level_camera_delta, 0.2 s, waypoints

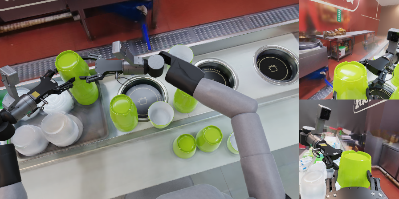R -234 681 432, -100 -1 -4, -4 -7 100, 70. L -306 692 407, 57 22 79, 81 -6 -58, 70. Camera 1047, 0 91 41, 100 0 0

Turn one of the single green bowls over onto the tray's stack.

R492504489498498500499 L509499501502502501500
